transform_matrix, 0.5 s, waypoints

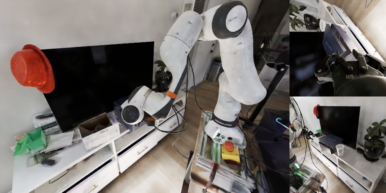R 466 185 229, 32 -68 -66, -31 58 -75, 60. Camera 147 682 742, 42 -74 -53, -86 -51 3
matrix: -0.894 -0.310 0.322 0.466 -0.447 0.580 -0.681 0.185 0.024 -0.753 -0.658 0.229; gripper: 0.060

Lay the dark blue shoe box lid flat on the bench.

matrix: -0.811 -0.161 0.563 0.501 -0.585 0.217 -0.781 0.179 0.004 -0.963 -0.270 0.156
